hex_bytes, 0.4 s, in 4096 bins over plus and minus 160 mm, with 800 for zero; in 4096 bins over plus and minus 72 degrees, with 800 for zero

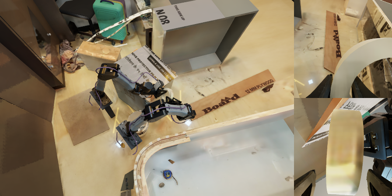R 174 1003 485, -32 30 90, -82 -56 -10, 58. L 137 1030 564, 92 32 20, 30 -28 -91, 21. Camera 1559, 0 90 44, 100 0 0

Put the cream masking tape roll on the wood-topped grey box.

8B77E05128D67DE79F5A18C47117758388207E0FFF
